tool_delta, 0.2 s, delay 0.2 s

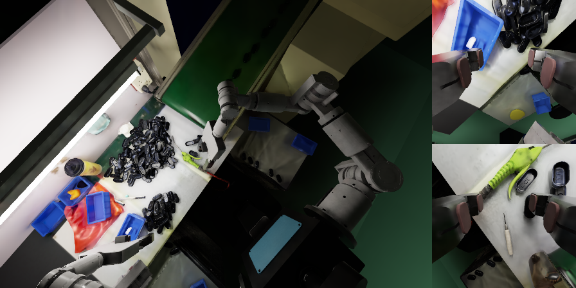R -66 998 130, -27 93 -24, -26 17 95, 101. L -362 924 -270, 6 100 -6, 100 -5 8, 102. Camera 1037, 1 98 21, 100 -1 0

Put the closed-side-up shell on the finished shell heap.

R497498490500498501500 L500500500500500500500
